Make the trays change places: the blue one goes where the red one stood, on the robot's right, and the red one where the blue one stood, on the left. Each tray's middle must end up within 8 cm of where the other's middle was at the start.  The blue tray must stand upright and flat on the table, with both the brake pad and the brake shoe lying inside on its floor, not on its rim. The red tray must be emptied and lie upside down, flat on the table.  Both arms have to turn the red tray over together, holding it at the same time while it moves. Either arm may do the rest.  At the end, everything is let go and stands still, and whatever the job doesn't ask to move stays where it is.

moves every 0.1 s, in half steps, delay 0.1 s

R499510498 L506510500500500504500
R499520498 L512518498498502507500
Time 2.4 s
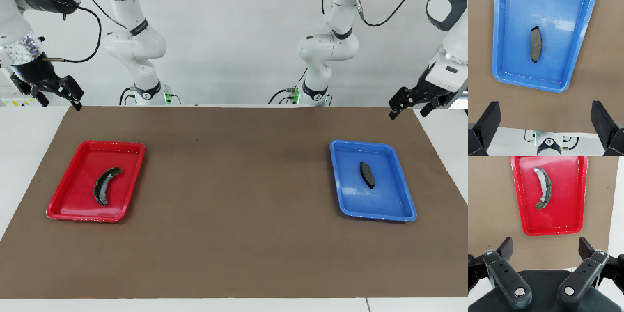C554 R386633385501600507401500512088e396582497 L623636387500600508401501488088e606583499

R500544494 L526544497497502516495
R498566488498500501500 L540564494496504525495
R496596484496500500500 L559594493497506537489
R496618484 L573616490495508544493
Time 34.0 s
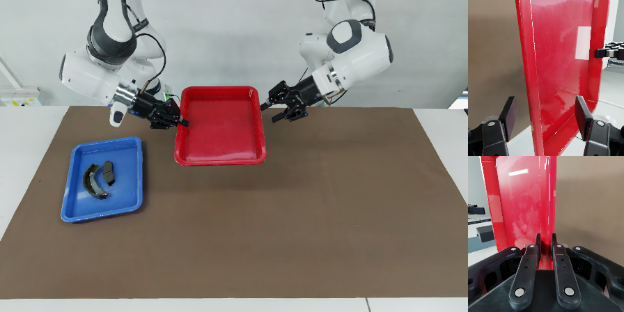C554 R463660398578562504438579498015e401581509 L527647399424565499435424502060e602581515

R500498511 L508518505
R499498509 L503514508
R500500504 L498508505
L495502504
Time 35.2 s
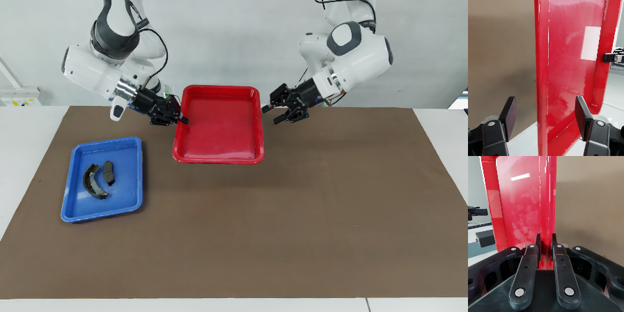C554 R463659400578563500437578500015e401581513 L528650400425566499434425499060e602581515

R502500495
R502498495
R502498495
R501498497
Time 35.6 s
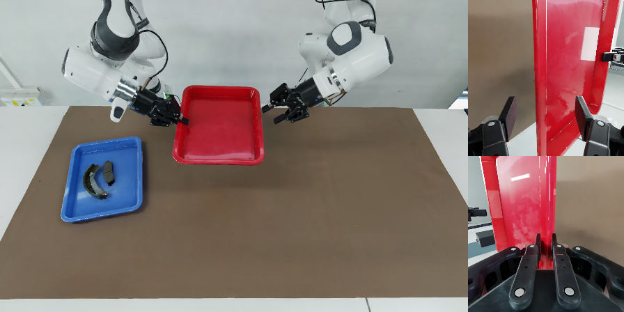C554 R463660399578563501437578500015e401581512 L528650400425566499434425499060e602581516

hold
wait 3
L494506502
L490512502
L475526501501502502500
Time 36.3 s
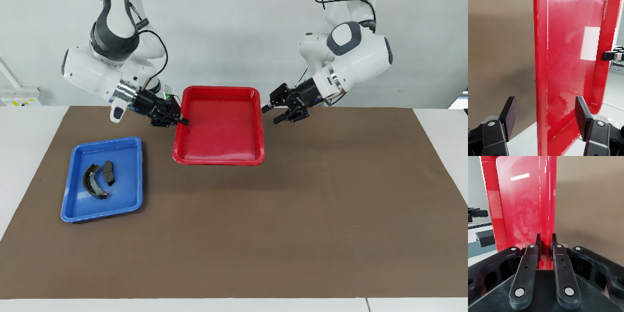C554 R463660399578563501437578500015e401581512 L528650400425566499434425499060e602581516

L462538501
L451544499501502504491
L442548494500502504491
L445542488500500506487
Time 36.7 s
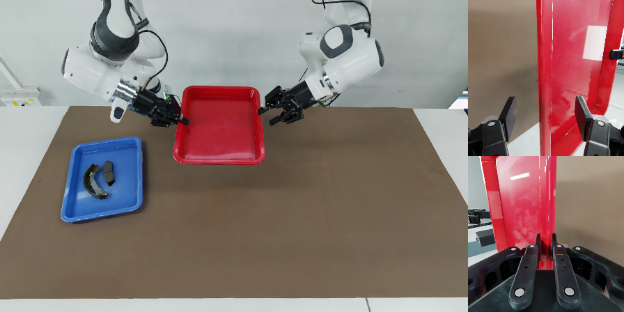C554 R463660399578563501437578500015e401581512 L523655402426567500433426499052e602581515

L451534484500500506495
L464524483500502506492
L474514482499502509500
L480508482499502509495
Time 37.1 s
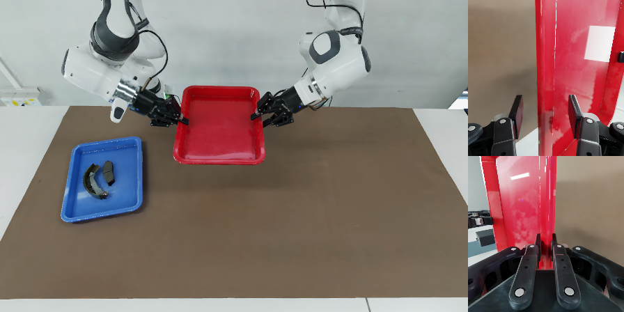C554 R463660399578563501437578500015e401581512 L519659403426568500432426499044e600581513

L482504481499502509500
L483504483498502507460
L483504483498502507460
L483504483498502507460
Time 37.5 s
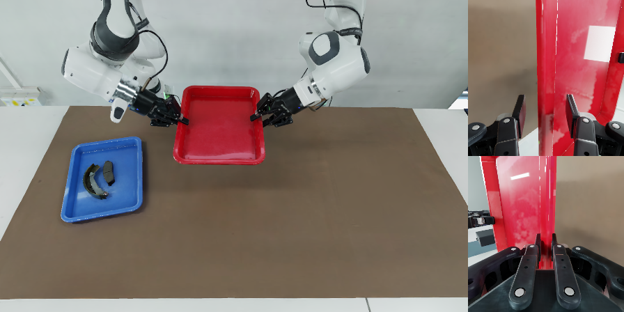C554 R463660399578563501437578500015e401581512 L519659402426567500433426499027e600581513

L486504484500502506473
L488502485500502504485
L489500487500502504485
L491500488501500502485
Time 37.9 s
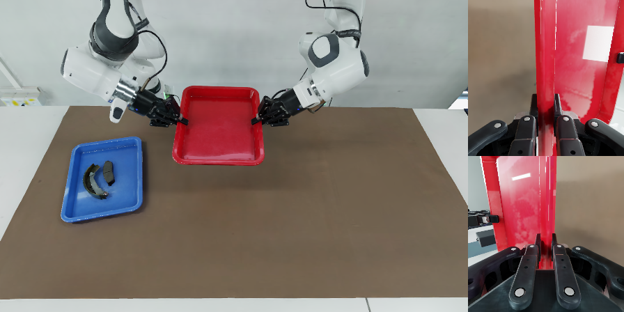C554 R463660399578563501437578500015e401581512 L518660402425566500434425500015e600581512

R506498504 L492500490
R507498506 L495500493
R508498505 L496500495
R509500507 L497500497
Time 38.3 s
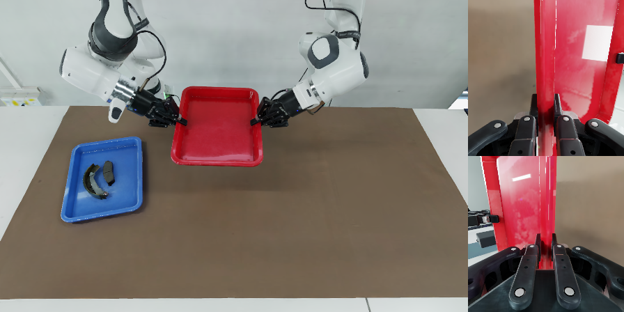C554 R462660399578563500437578500015e401581512 L517660401424565500435424500015e600581510

R509498507504496499490 L497498497504500500490
R509496507506496500490 L497498497507500502490
R509494507516496498490 L497494497518500502490
R509490507525496499490 L497490499526500501490
R509484507538496499490 L497482499539500501490
R510480503549496499490 L497480497549498499490
R510476503559496499490 L499476496561500497490
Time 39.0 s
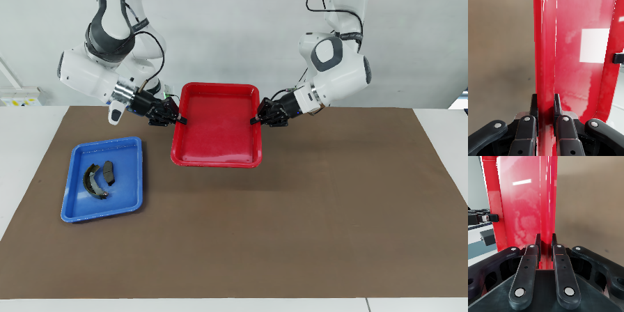C554 R462659400578562506438578508015e400581509 L517659402423563507437423492015e599582507

R510474498568496500490 L500476496568500494490
R511474496575496500490 L500476494574500492490
R511474494577496501490 L500476494576502491490
R511476494579496501490 L500478494578502491490
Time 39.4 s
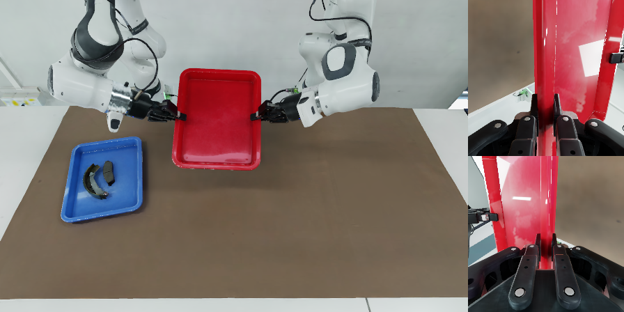C554 R462654401579555528438570536015e399583496 L517653402422555529438430465015e598585495

R510476492579496501490 L500478494578502491490
R510474492579496501490 L500478494578502493490
R509470490579498501490 L498474494579502494490
R511470490579498501490 L498472494581502494490
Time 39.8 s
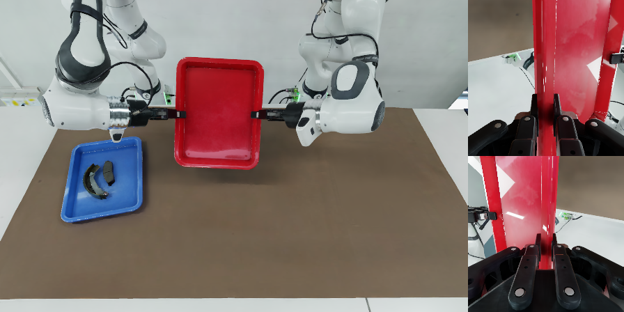C554 R462651402578542545438555556015e398587483 L517650402422543546437445445015e596589483

R511468490579500501490 L498468494581502494490
R511470490577498501490 L499466496580502492490
R511470490577498501490 L499466496580502492490
R509470490577498501490 L499466496580504492490
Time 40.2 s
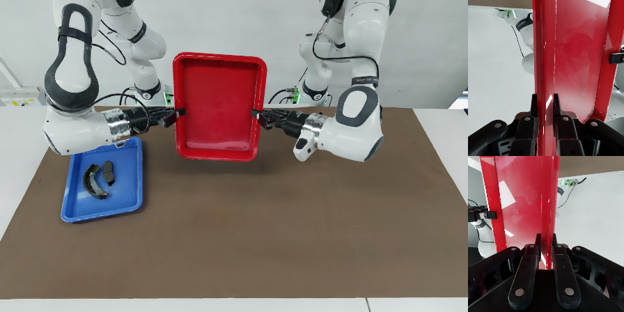C554 R462646402578519559438526574015e396593471 L517646402422519560437472427015e596597470

R510472492579498501490 L499464496580504492490
R510472492579498501490 L499466496580504492490
R509472495577498501490 L497464499581504494490
R509472497577498501490 L497464499579504494490
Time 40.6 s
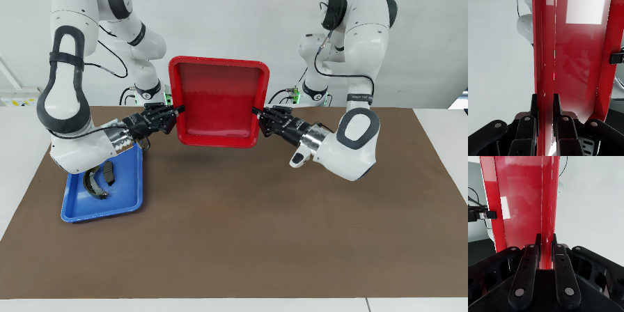C554 R462641401579496562438497579015e395598464 L517641401423495563437501423015e597602463

R510474498579498501490 L499464503579504494490
R512476504579498501490 L500466506581506494490
R512476509581496500490 L501466508581506496490
R512476510581496500490 L500466511583506495490
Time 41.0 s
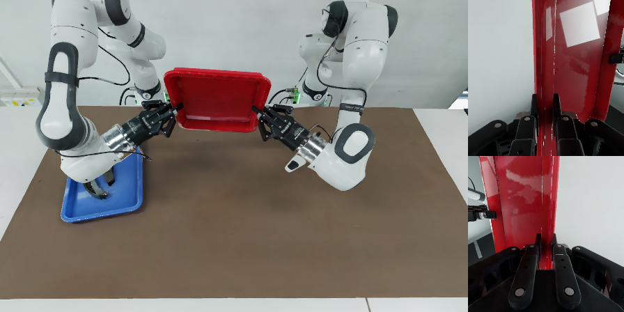C554 R462636400579473556438469572015e393600461 L517637399423472558436529429015e598605460

R513476512581496500490 L500464513583506495490
R514476514582496502490 L501464515581504496490
R514476516580496503490 L502462518581504496490
R514474520580496505490 L502458523581506496490
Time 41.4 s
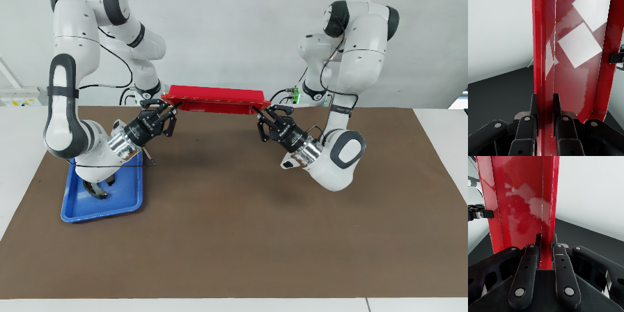C554 R462632398578453542437445555016e393599463 L517634397424451543435553446015e599604461

R513472525580496505490 L501454525581506494490
R513474525581496506490 L500454528578506493490
R513478525580496509490 L500456528578504493490
R515484524574496509490 L501460527572504493490
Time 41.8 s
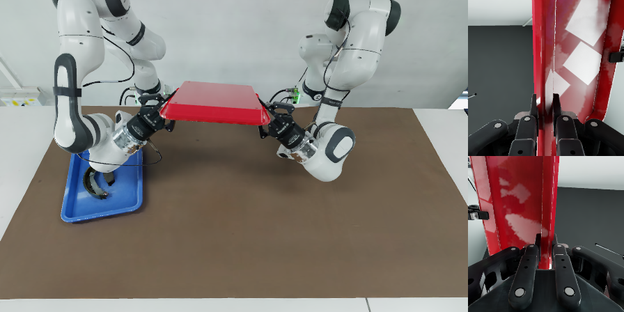C554 R461627397576438523435431531016e393594469 L517629396426437523433568470015e599600466

R518490525568496511490 L504464528566504493490
R518496525557496511490 L504470528555504493490
R517500524549494512490 L505472526546504492490
R517506524538494510490 L505476524535504491490
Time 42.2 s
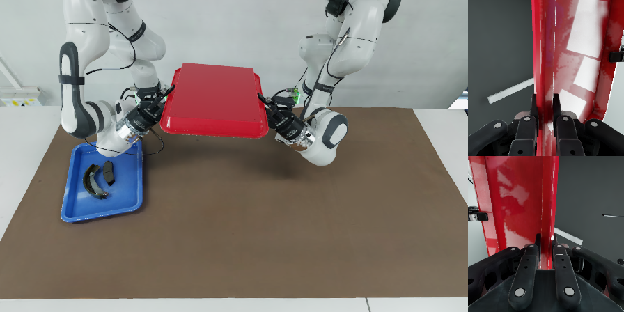C554 R461623398576435506435425512016e395589478 L517626397426433506433573491015e599594474

R518510519531494510490 L503480520527504492490
R516514515522496509490 L503484520517504494490
R516516513518496508490 L502486518512504493490
R515516512514496510490 L502486516509502495490
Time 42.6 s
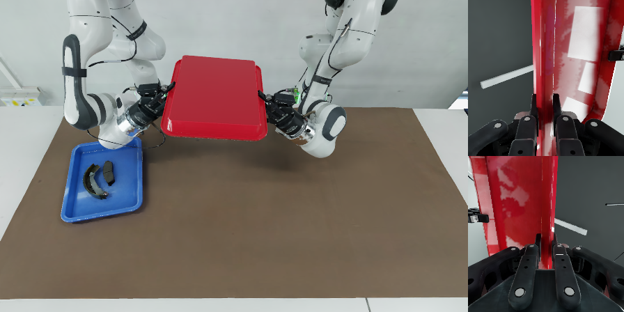C554 R461622399576435501435424506016e395587482 L517626397426433500433574497015e599591478

R514516510514494508490 L502486516507502495490
R514514510514494508490 L502484516507502495490
R514512510512496509490 L502482516504502494490
R512510509507498506490 L500482517
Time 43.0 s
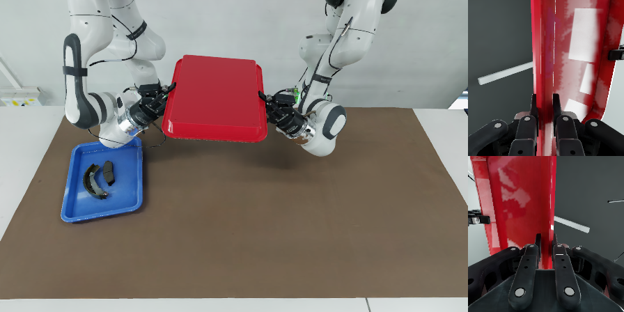C554 R462623399576436500436424502016e396587483 L517626397425434498434575499015e599591480

R510508505504500505490 L497482514
R507508502 L495486510
R506508498 L493492505
R505508496 L494496502
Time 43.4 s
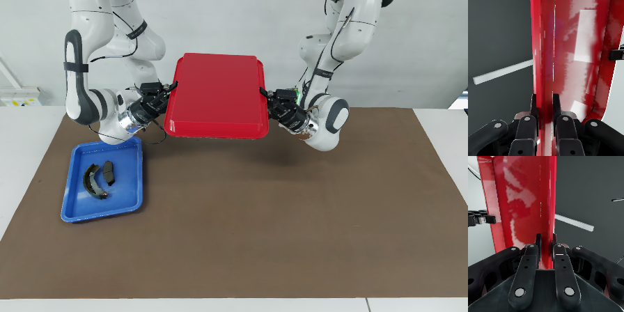C554 R463623401578437499437422500016e396586486 L518624399423436498436577500015e600589484

R506508493 L494498500
R506506493 L496498500
R506506493 L496498500
R506506493500500500540 L496498500
R506506493500500500540 L496498500
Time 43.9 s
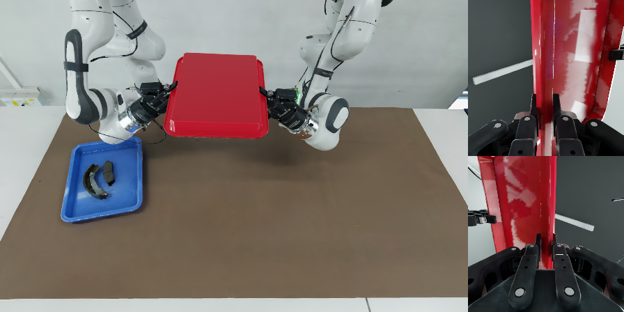C554 R463623401578437499437422500015e396586486 L518624399423436498436577500015e599588484

R506506493500500500540 L496498500
R502504495498500501540
R495500493497500499540 L500500496
R491498493497500499540 L506500493
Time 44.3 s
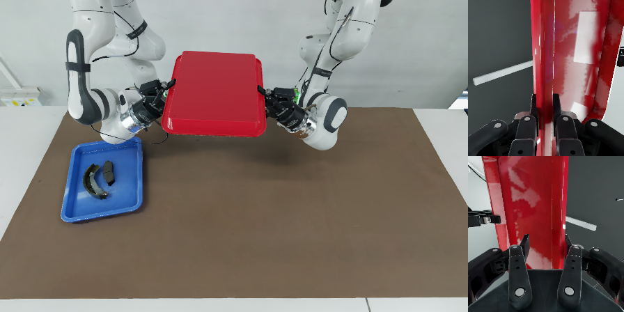C554 R464624401579438499438421499060e396586486 L516624400423436498436577501015e599588484

R491498493497500499528 L506500493
R491498493497500499516 L506502493
R492498495497500499505 L506504493
R494500496 L504504494
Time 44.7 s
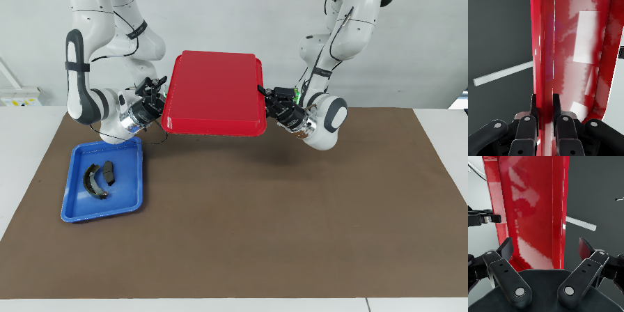C554 R464624401579438499438421499088e396586486 L516623400423436499436577500015e599588484

L503506497
L500504500
R501504502 L499504503
R501504502 L497502503
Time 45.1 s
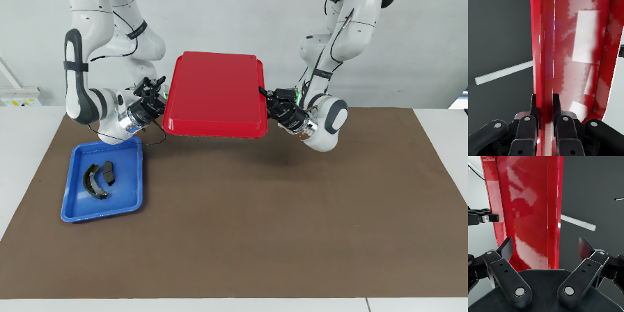C554 R463624400579438499438421500088e396586486 L517624399424435498435576500015e599589483

R501504504 L497500503
L498500505
R499504503 L500494504
R494504502 L504488505
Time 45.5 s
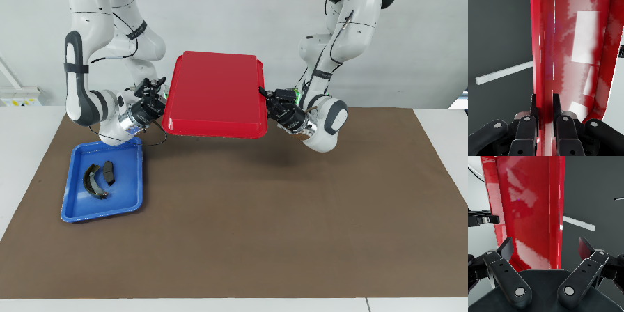C554 R463624400578438499438422499088e396586485 L517623399424435499435576500015e599589483

R485510501 L510474505
R479514501 L517458506
R464516500 L538444510
R451516501 L556434513
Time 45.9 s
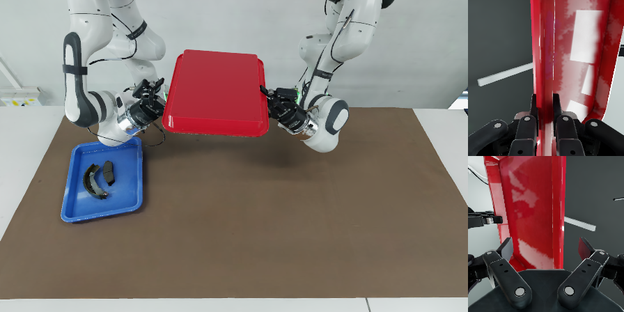C554 R461626400579438500438421498088e395586484 L518621398425434500434575499015e600589483

R432510500 L587436517
R417502501 L610444521
R404494501 L635470525506500493490
R396490502 L649494528507500489490
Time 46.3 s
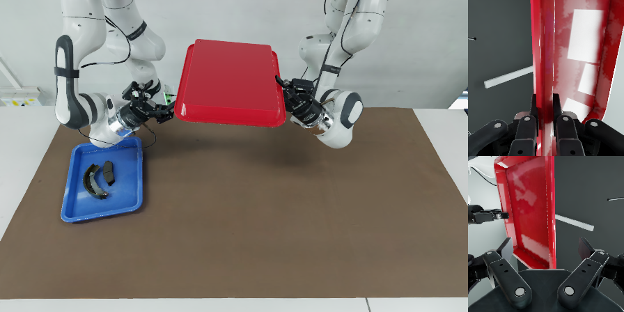C554 R450627401578438500438422500088e392587483 L532612398425434501434575498015e602586489

R394486501 L650518520508498480490
R394484501 L648532508507496474490
R404484499 L637546495508494465490
R413486500 L626554484508492459490
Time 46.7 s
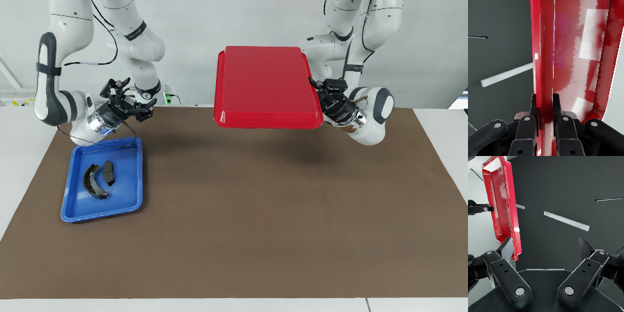C554 R435626401578438500438422501088e389587483 L555617398419442499442581497015e607585492

R436488500 L620558473507492455490
R453490500 L615564460507492450490
R474492499 L616570455509492454490
R487494500 L618576455508492459490
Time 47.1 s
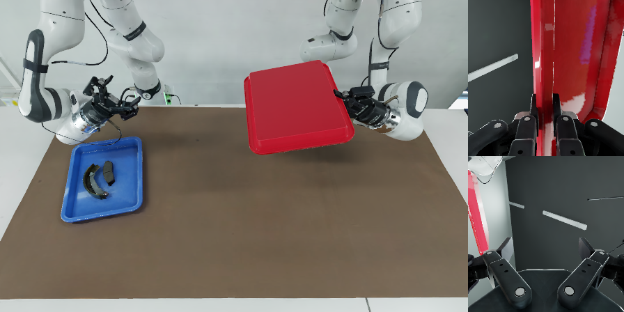C554 R427625401578438500438422501088e386587483 L571625396409459495459591496015e612586492

R494496500 L623582459507494468490
R494496502 L627588462507496472490
R494494500 L628590466506496476490
R494494500 L629590470503498480490
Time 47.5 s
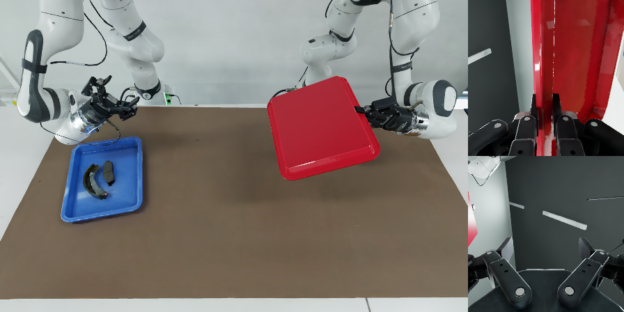C554 R426625401578438500438422501088e386588483 L589636391403476491476597497015e618588487

R494494500 L631588475502498482490
R496496501 L634584481501500485490
L636582482501500485490
R503498503 L637580484501500485490
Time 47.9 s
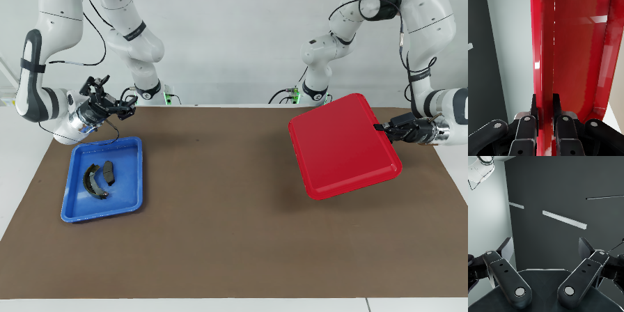C554 R425625401578438499438422500088e386588483 L610651387402487487487599499015e627596478

R505498502 L634578483501500485490
R503498503 L630576484499500485490
R503498501 L617566487499502485490
L603558490498502488490
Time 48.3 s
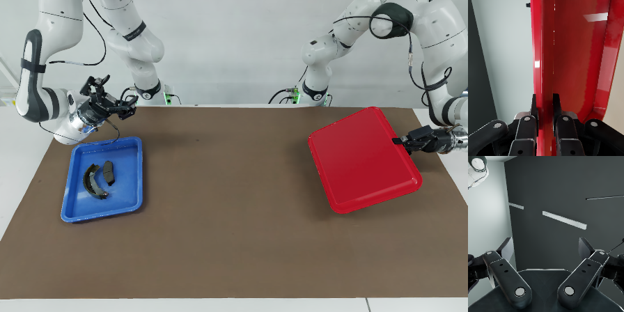C554 R425624401578438500438422499088e386588483 L629663384401496485496600500015e635604471

L578540493499502492490
L559526498
L535512502
L521502505
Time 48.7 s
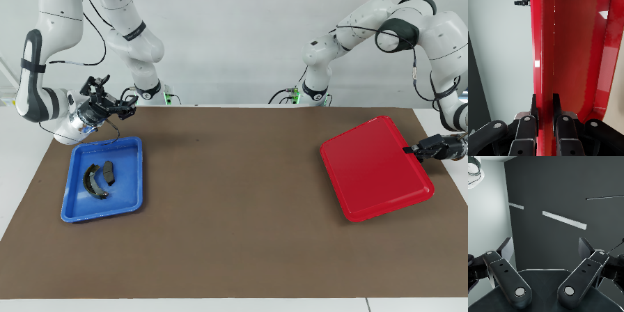C554 R425624401578438500438422499088e386588483 L638670382401500486500600500015e640610467

L514496508
L512492509
L510492509
L510494509
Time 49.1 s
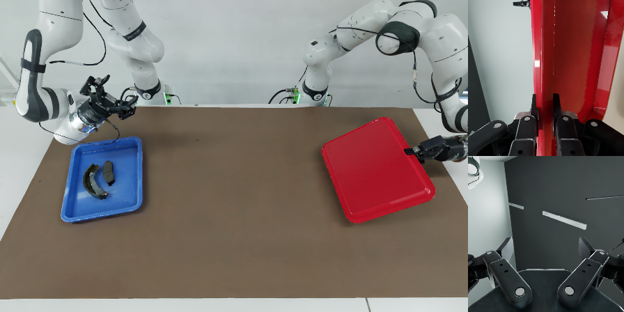C554 R425624401578438500438422500088e386588483 L639670382401500486500600499015e641612466

L510494509
L507496506
L503496503
hold
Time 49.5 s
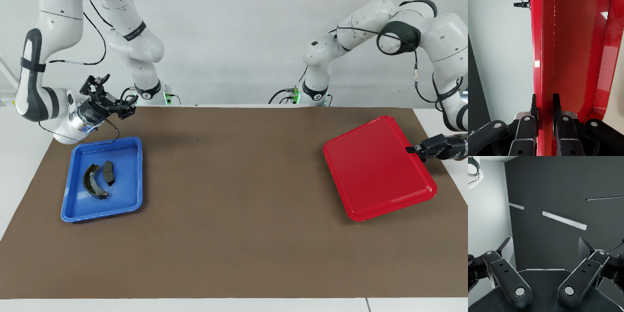C554 R425624401578438500438422500088e386587483 L640669383401499486499600499015e642612467

L497498499
L497498499
L497500499
hold
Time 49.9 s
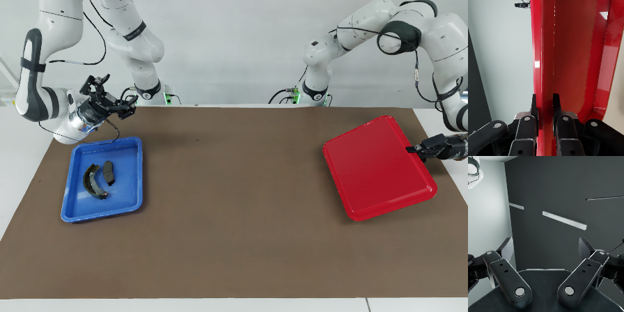C554 R425624401578438500438422500088e386587483 L640669383401499487499600499015e642612467

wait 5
L500506500
L500512500
L501524502
L503538503
L503546501
